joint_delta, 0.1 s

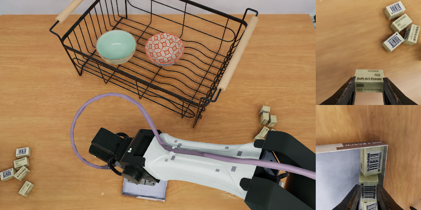R joints 63 114 76 -43 22 -21, 233 18 31, 39 -4 -92, 91 -13 39, 19. L joints 72 75 37 -55 36 90, 148 436 67, 54 -22 -81, -31 -95 5, 31. Camera 0 -9 721, 49 0 -87, 0 -100 0

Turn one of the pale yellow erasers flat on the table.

R500500500500500500493 L530546455568616559493
